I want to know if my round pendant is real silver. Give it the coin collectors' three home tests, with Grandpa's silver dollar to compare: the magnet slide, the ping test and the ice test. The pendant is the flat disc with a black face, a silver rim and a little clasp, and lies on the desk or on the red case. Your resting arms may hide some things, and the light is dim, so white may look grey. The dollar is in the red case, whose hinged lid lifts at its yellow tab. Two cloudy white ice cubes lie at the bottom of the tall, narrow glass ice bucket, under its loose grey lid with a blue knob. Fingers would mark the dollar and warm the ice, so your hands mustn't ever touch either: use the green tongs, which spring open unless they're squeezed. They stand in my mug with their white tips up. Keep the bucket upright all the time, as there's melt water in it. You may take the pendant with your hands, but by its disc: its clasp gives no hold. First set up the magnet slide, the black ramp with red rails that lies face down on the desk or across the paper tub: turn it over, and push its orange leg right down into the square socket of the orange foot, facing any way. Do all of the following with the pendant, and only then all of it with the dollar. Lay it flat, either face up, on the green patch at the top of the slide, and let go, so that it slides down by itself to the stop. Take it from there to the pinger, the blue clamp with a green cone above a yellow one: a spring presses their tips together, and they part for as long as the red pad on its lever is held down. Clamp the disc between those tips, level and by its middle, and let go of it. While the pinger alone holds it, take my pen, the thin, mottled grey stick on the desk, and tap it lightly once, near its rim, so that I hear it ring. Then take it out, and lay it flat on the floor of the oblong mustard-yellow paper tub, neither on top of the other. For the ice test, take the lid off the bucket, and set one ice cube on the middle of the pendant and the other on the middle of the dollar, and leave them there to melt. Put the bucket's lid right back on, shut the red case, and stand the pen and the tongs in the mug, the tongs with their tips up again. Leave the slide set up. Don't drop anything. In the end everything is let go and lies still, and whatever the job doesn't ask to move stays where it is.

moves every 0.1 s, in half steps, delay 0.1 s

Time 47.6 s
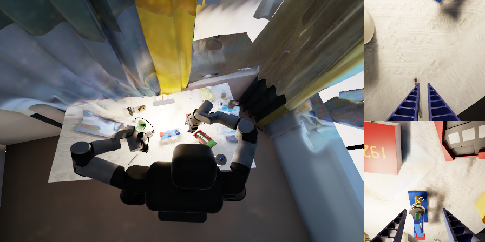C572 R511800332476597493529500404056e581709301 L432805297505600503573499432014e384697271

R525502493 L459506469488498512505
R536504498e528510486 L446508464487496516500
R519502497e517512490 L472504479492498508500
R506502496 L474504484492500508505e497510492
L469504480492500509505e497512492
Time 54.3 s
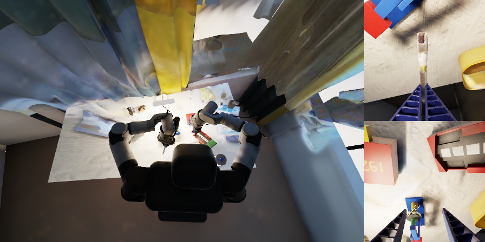C572 R517800331476597492529500404056e586712299 L474798298491595471595500470007e420720302

L536492518500494500493
L526506516499496502493
L529514519499494502493
L529514519
L521512518500496500493e526490509
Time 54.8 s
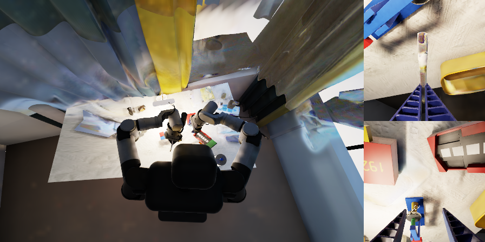C572 R517800331476597492529500404056e586712299 L484798302493595470597500476007e430719306

L513506510e518486510
L502508512
L501514507
L499514506
L498512504
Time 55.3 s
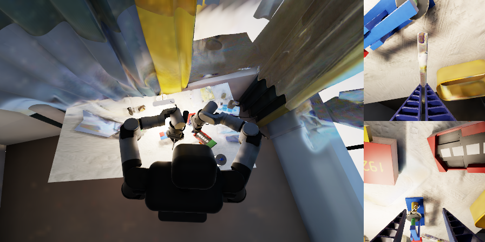C572 R517800331476597492529500404056e586712299 L487800305494595470597499477007e434718307

L500512504
L500512504
L498512504
L498512504
L499508502
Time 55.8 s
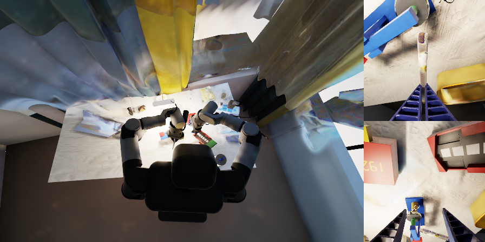C572 R517800331476597492529500404056e586712299 L487803307494595470597499477007e435719307

L498504499
Le503492503
Le503492503
hold
hold
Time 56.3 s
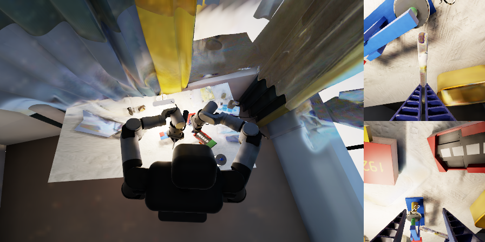C572 R517800331476597492529500404056e586712299 L487804307493595470597499477007e436719307

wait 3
L497510501499500502505
L495522502
L497536501
L498542499
L499510497
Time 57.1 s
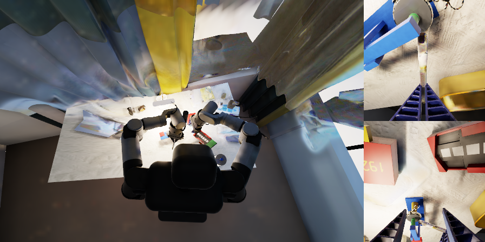C572 R517800331476597492529500404056e586712299 L487809307493595470597500477008e437720307

L498474499
L498452490
L496444479
L497442477
L500440485
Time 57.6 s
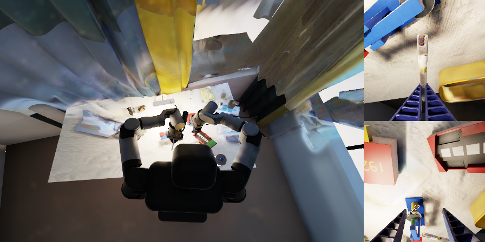C572 R517800331476597492529500404056e586712299 L486800304492595469597501478008e433717307

L476472485501504498500
L451502483501510498500
L436518477500512500500
L435520474500512500500
L432520475500512500500
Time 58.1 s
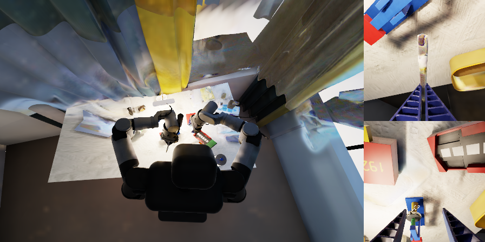C572 R517800331476597492529500404056e586712299 L475797300491595471596500471008e423713305

L432518475500510500500
L435518474500510500500
L435518474497512501500
L458512482497508501500
L457512484500506500500
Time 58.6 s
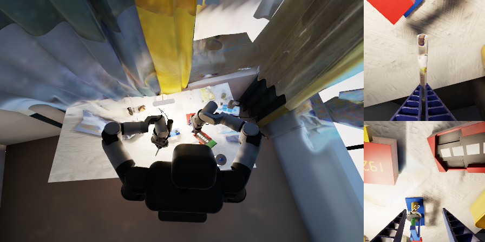C572 R517800331476597492529500404056e586712299 L459801294488595472592500462008e410712299

L443516480500510500500
L431520474499512502500
L458514482500508500500e468504473
L456512481498506499500e469504471
L445514481499510497500
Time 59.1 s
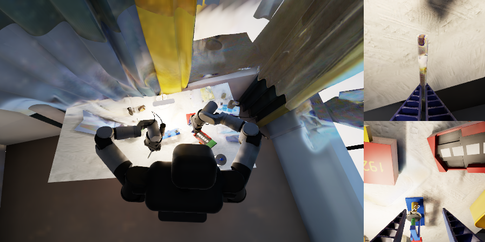C572 R517800331476597492529500404056e586712299 L446805290486595473589500454008e402711293

L434518476500510500500
L459512480499506502500
L456512481499506502500
L443516482500512500500
L431518472497512501500
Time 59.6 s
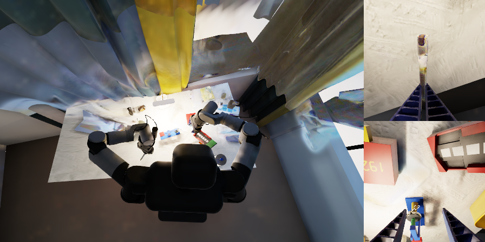C572 R517800331476597492529500404056e586712299 L432808286484595475585500447008e394708285

L456512481500506500500
L456512481500506500500
L444516478500510500500
L437516475499508502500
L456512481497506501500
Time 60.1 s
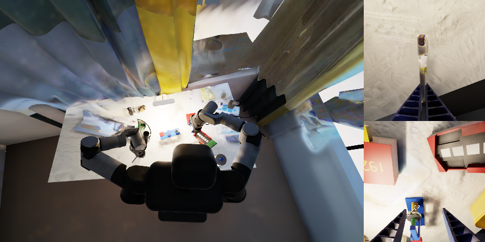C572 R517800331476597492529500404056e586712299 L418812281482596477580500440008e388705278

L471520487498504499500e491508481
L475528491500504500500e492516483
L477526492
L483520495500502500500
L487516494
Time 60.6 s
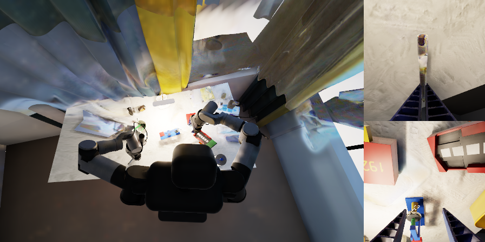C572 R517800331476597492529500404056e586712299 L411817278481595477577500436008e386706273

L492514494
L496514498
L498514499
L498512499
L499512497
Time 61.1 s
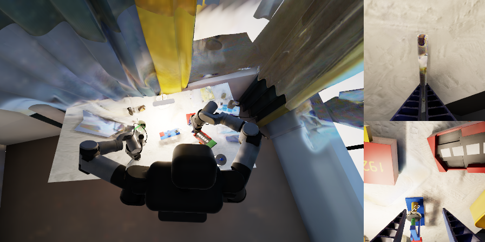C572 R517800331476597492529500404056e586712299 L410820278481595477577500436008e386707273

L499512497
L499512497
L496506498
L496502498
hold
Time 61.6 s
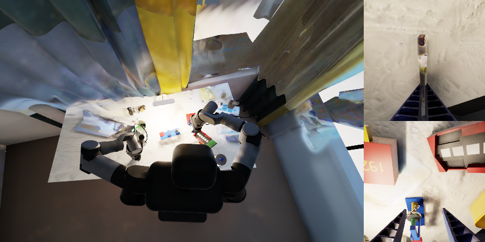C572 R517800331476597492529500404056e586712299 L410823278481595477577500436008e386709274

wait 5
R480498500 L500502500500502500517
R460498502 L500500500500502500517
R442496503 L507478505500500500510
R435496504500498500500 L510454511
R460496502 L511466514
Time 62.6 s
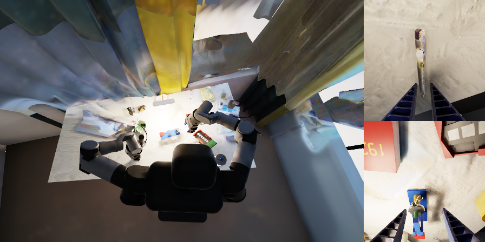C572 R508800331475597492529500404056e580712301 L409820278480595476577500436023e386708273

R470498504 L529470508503500499495
R461498505 L549458502503498499495
R459498500 L548462505
R475500502 L552474510506500496491
R479500504 L566478513509496495492
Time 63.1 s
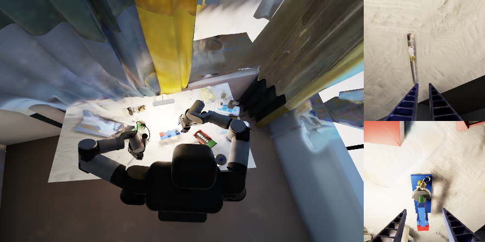C572 R497799331475596492530500405056e571713304 L418811279481596478578501437017e387705275

R479498504 L570478515509496493495
R490498502 L562480529509494493500
L560482542512492492500
L556484546515492491500e510516513
L554484545515492491500e510516511
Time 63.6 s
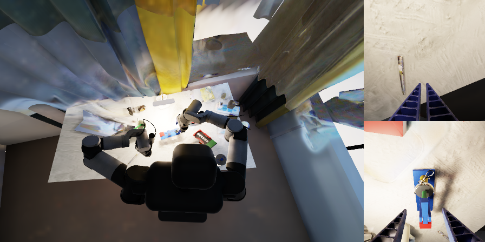C572 R494799332475597492530500404056e568713304 L433806286487598486582502443010e390707280

L557484544515490491500
L554482545514492493500
L553482549515490491495
L550484555517488490495
L548486556517490492500
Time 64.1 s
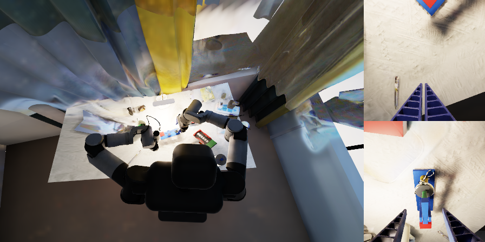C572 R494799332475597492530500404056e568713304 L446803297495600498588503452004e393710284

L545486557517490492496
L543486562517486490500
L539486556517488490500
L533488549515490491500e507516503
L526490540512492492500e506516501
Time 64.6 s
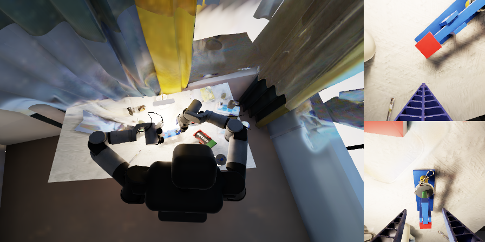C572 R494799332475597492530500404056e568713304 L457800311503599513592503462000e396712287

L519494532509492493500
L517496525509494495500
L514496519506496496500
L511496514503496497500
L509496515505496498500
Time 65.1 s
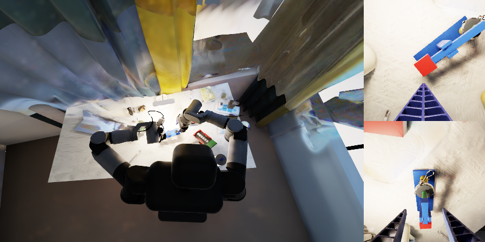C572 R494799332475597492530500404056e568713304 L461798318506598520594501467000e398714288

L509496515
Re501510498 L509496510503498497500
Re502510496 L509496510
R494500498 L509496510503498499500
R494500498 L509496510503498497500
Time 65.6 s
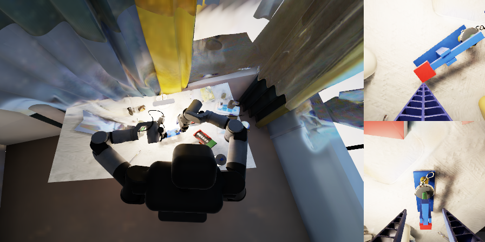C572 R495799332476597492530500404056e568714304 L462798321507597523595501469000e398715288

L507496509
L502498505
hold
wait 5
R496520498
R493540497
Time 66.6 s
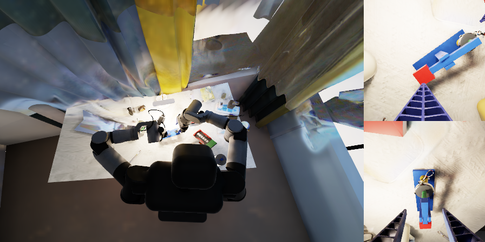C572 R494799332475597492530500404056e567715304 L463798322508597525595500470000e398715288

R492554494
R493554497
R494544498
R496536498
R498520499500500500460
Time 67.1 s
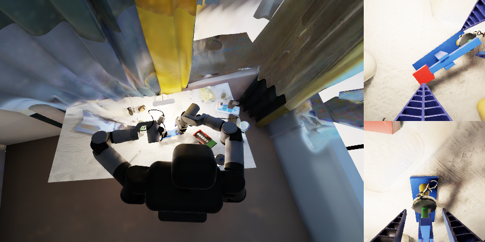C572 R491811331475597492530500404056e563721302 L463798322508597525595500470000e398715288

R501506498500500500460
R502500501500500500460
R502500501500500500462
R502500501500500500462
R502500501500500500462
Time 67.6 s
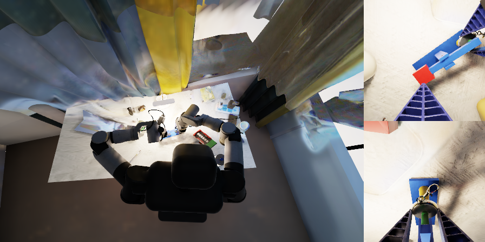C572 R491812331475597492529500404039e562722302 L463798322508597525595500470000e399715288

L501518498
L499536497
L496542494
L495538496
L497534497
L497534497
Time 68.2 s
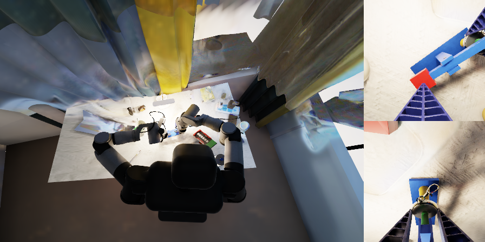C572 R491812331475596492529500404039e563722302 L464805322508596525595500470000e399719288

R507496503 L497520497
R515492505 L497510497
R524492506 L495506496
R522494505 L495504496
R520498504 L495504496
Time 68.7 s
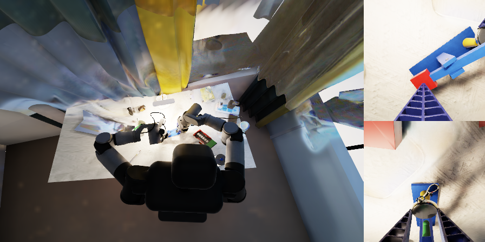C572 R495811332475597492529500404039e565721302 L464808323508596525595500470000e400721287

R514498502 L495504496
R513498501 L495504496
R509498500 L495504496
R507498499 L497504497
R507498499 L497504497
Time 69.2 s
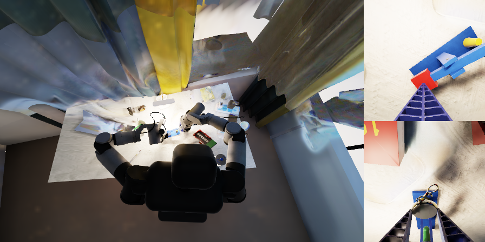C572 R499811334475597492529500404039e568721302 L464808322508596525595500470000e400721287

R506500501
R506500501
R504498500
hold
hold
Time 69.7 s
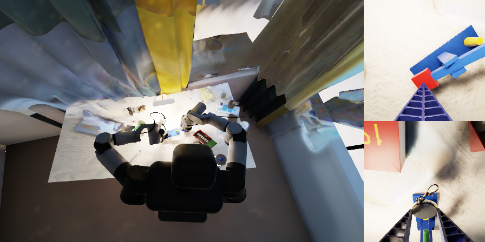C572 R501811334475597492529500404039e570720301 L463808322508597525595500470000e400721287

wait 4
R507478494 L500488500
R513456490 L500478500
R514466469502504501490 L505470504
R513488440502506501490 L508470508
R513502429 L508472508
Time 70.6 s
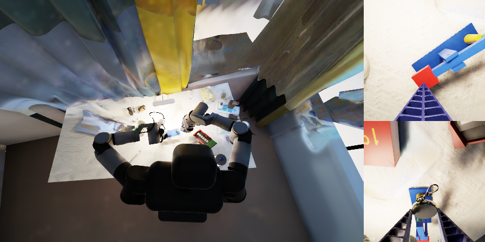C572 R504805330475597493526500403039e577717301 L462806321507597524595500470000e399719287

R512502431500502500490 L504462506503500499514
R513502429500504500490 L501450507500498500507
R516504424500504500490 L502446512
R508502456 L503464514
R507502453 L493458512500500500513
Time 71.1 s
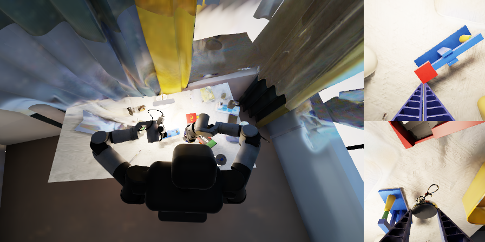C572 R507805313475597494522500402039e588716296 L462797321506597522596500471005e398714288

R512502442500504500490 L484440511496500500513
R516504424498504499490 L481428518497498501508
R513502425500504500490 L478432516496498500518
R513502425499504502490 L473432517493498501517e490470493
R516502424499504502490 L470432520495496502509e492472494
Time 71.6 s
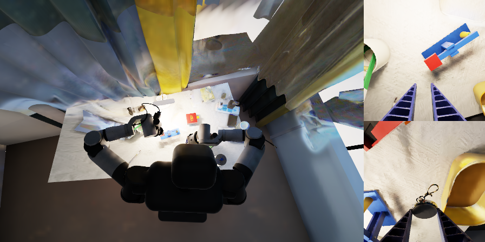C572 R510806297474597496517500401039e594717292 L456784321505599515596500472029e395705288

R510502456 L486458518
R508502456498502499490 L471472518496496500521
R512502448 L450470515488496503521
R511502435498502499490 L441466525489494504512
R511502450 L442480523488494502520
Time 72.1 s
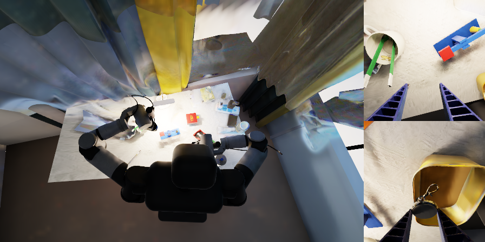C572 R513806283474597497513500401039e599720288 L446775324502600505597500475053e393700286

R509502460500502500490 L436494522488494503518
R507502468 L437498520488494503509
R503500477 L445508515488494503505
R503500493 L457514514489494504500
L470516509490496502500
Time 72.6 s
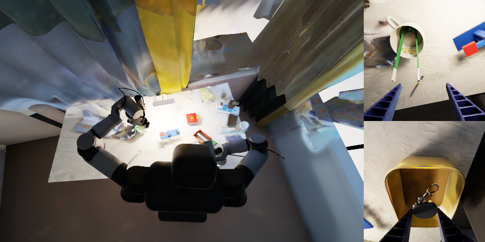C572 R515806275474597497512500401039e601722285 L430775327499600493598500479074e393699285

L476510509493496501500
L482506507496496500500
L488506508496498500500
L491506507e507490509
L492502508497500501500e506484507
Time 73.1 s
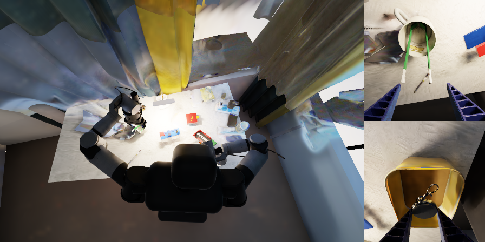C572 R515806276474597497512500401039e601722285 L425779328498599486598499482075e394701287

L490498509
L494500508500500500500
L497502507500498500500
L496502505
L496500505497500501500
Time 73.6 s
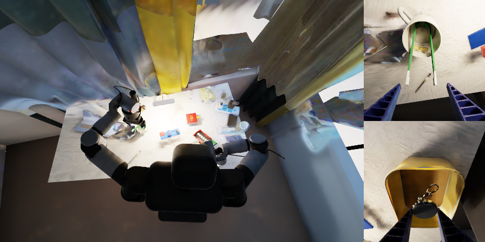C572 R515806276474597497512500401039e601722285 L422780329497599483598500482075e395700288

L498498506
L503496508e503490503
L503496508e500488500
L501494507
L502494505
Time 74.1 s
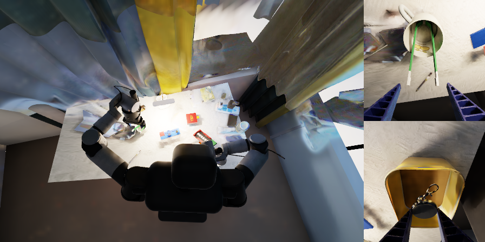C572 R515806276474597497512500401039e601722285 L421781329496598481598500483075e396699289

L504494506
L504494506
L504494506
L504494506
L504494506
L504494506
L505496504
L503498503
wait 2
R500524500
R500542500500502500490
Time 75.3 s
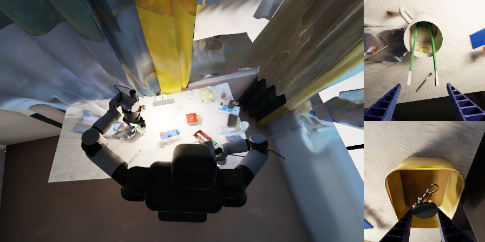C572 R515807276474597497512501401039e601723284 L422781329496598482598500482075e396699289

R503534499
R501528498
R500530500
R501530498
R500524500
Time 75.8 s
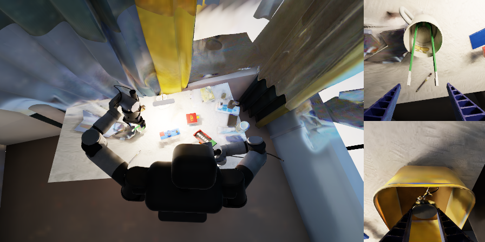C572 R515815275474597497511500401039e600727282 L422780329497598482598500482075e396699289

R500520500
R502516501
R502514501
R499516502
R500516500
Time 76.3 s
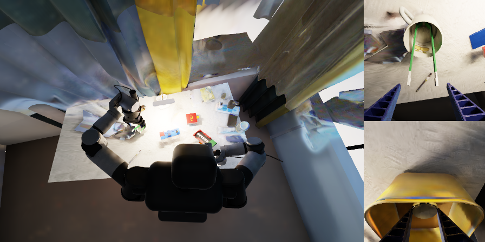C572 R515819275474597497511500401039e600729281 L422780329497598482598500482075e396699289

R500512500
R500506500
hold
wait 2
R499502502498500499514
R500502500498500499512
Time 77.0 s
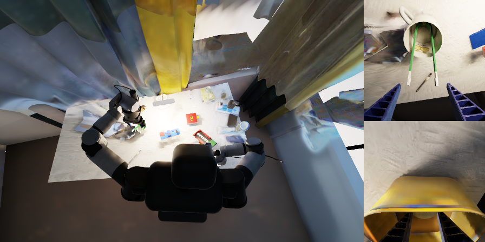C572 R515821275474597497511500401039e599730281 L422780329497598482598500482075e396699289

R499500502500500500510
hold
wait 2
R507472503
R514446504
R519422506497506501500
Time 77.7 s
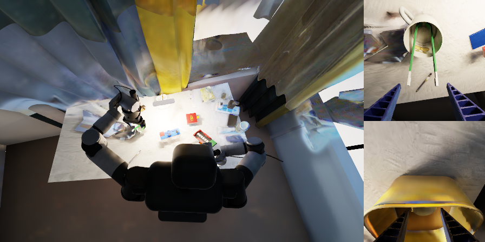C572 R516818275475597496511499401049e601727281 L422780329497598482598500482075e396699289

R521412507494512504500
R516436513489522506495
R508462512483528508495
R510474513482532507492
R511476516482534507495
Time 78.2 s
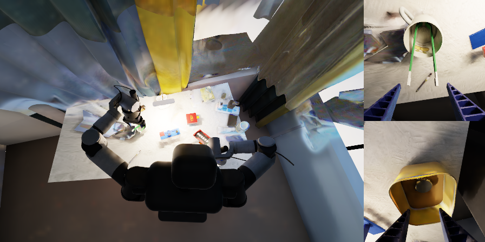C572 R520803277469595491494488401044e609716279 L422780329497598482598500482075e396699289

R511476516482532507493
R511476516482532507495
R511476516482532507493
R511476514480532506495
R512478518480534506493
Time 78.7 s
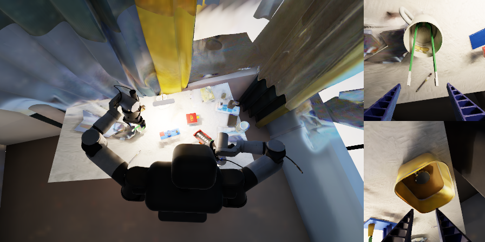C572 R523796280459590484468469410034e615709274 L422780329497598482598500482075e396699289

R511480520482534507495
R513484525482532507493
R513488530480532506495
R516492539482534505494
R518496543482534507500
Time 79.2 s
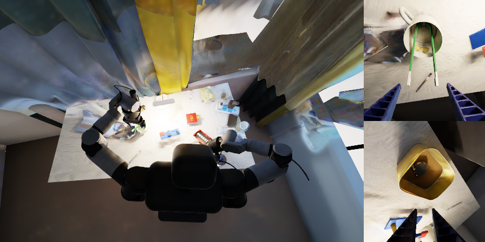C572 R525791286448583482446452431024e618704269 L422780329497598482598500482075e396699289

R519500547482532507495
R519502552482532505500
R517500551482532507494
R517500551480532506500
R518502549480532506494
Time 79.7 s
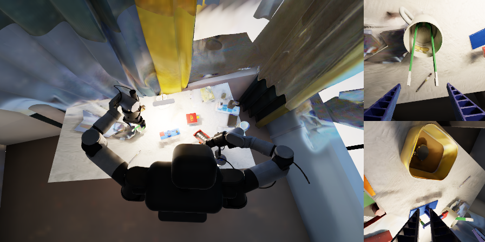C572 R529791297437576485434437459016e619705266 L422780329497598482598500482075e396699289

R518500549482534507500
R518500549482532507500
R515500550479532508500
R516500548479532508500
R518502549482532507500
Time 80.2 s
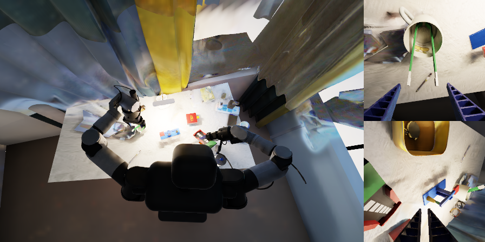C572 R533791310428569491431428492011e619708266 L422780329497598482598500482075e396699289

R518504549482532507495
R516506548480534506495
R515512550480534506493
R514518552481532509500e489532504
R514526552481532509500e486538507
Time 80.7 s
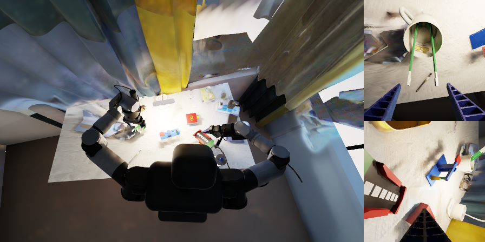C572 R537793323423564502439425525000e618712267 L422780329497598482598500482075e396699289

R514532554479532508500
R512534553480532506500
R514536554482532507500
R514538554482532507500
R514540552480534506500
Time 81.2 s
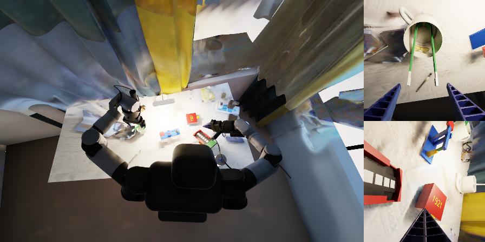C572 R540801337421559514456428554000e613721271 L422780329497598482598500482075e396699289

R513538551480532506500
R511534546483528508500
R510522533489520506500
R509518526489516504500
R506516527490514502500
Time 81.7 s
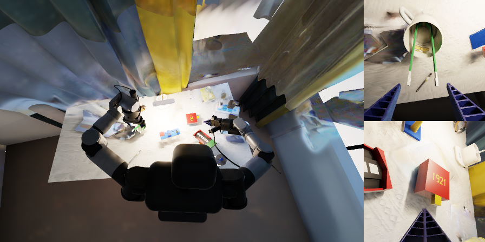C572 R543810347422558524475436573000e607728274 L422780329497598482598500482075e396699289

R504514521492512503500
R504510517494510504500
R503508512495508502500
R501504513497508503500
R501506513497508503500
